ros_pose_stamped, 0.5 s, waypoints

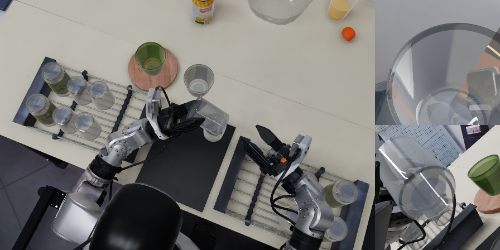R 305 -116 209, 41 90 10, 75 -27 -61, 70. L 308 8 227, 49 -74 46, -81 -19 56, 58. Camera 41 -69 1020, 27 11 -95, 38 -93 0
right_pose: {position: {x: 0.3051, y: -0.1165, z: 0.2089}, orientation: {x: -0.651, y: -0.161, z: -0.462, w: 0.580}}
right_gripper: {position: 0.0700}
left_pose: {position: {x: 0.3083, y: 0.0084, z: 0.2270}, orientation: {x: 0.516, y: -0.081, z: 0.573, w: 0.632}}
left_gripper: {position: 0.0580}

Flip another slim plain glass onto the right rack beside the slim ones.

right_pose: {position: {x: 0.3091, y: -0.0800, z: 0.2547}, orientation: {x: -0.522, y: -0.076, z: -0.493, w: 0.692}}
right_gripper: {position: 0.0708}
left_pose: {position: {x: 0.3217, y: 0.0125, z: 0.2698}, orientation: {x: 0.403, y: 0.039, z: 0.579, w: 0.708}}
left_gripper: {position: 0.0176}
